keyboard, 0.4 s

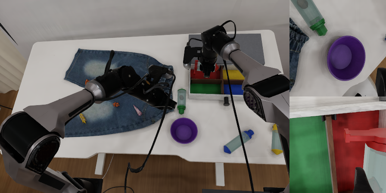R 143 778 481, 3 99 14, 18 -15 97, 35. L -9 663 272, 54 84 -4, 70 -47 -55, 0. Camera 856, -13 90 42, 99 14 0

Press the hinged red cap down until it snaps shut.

R> d1 f2 s1 x35
